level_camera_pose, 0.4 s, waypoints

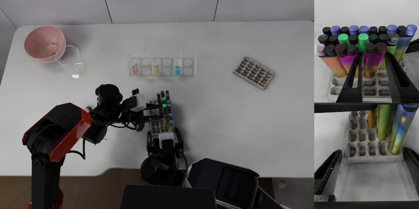R -18 854 270, -11 36 93, 99 2 11, 78. L -29 811 323, 96 26 13, 12 3 -99, 26. Camera 868, -4 92 40, 100 4 0
R496714317489536593599502511078 L493703331596526513512503401026

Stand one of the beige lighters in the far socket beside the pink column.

R496713317489536593599502511066 L492701331596525513512505401025
